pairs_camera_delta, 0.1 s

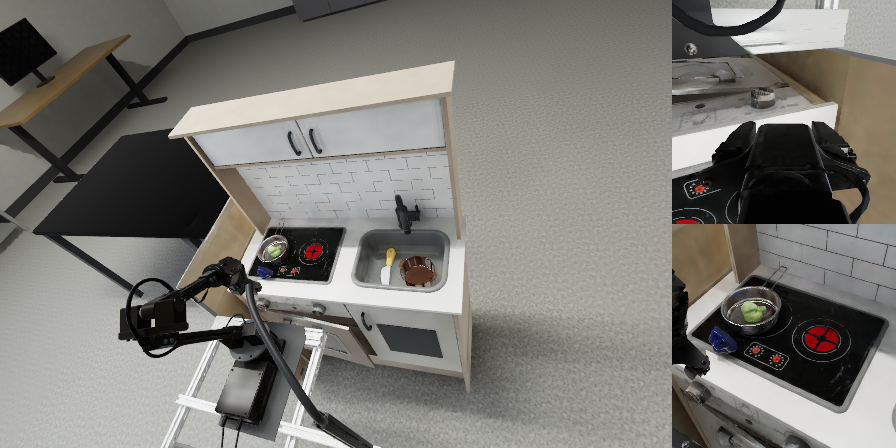R -241 169 937, -5 47 88, -97 -25 8, 55. Camera 766, -32 -62 -72

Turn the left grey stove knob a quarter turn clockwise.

done
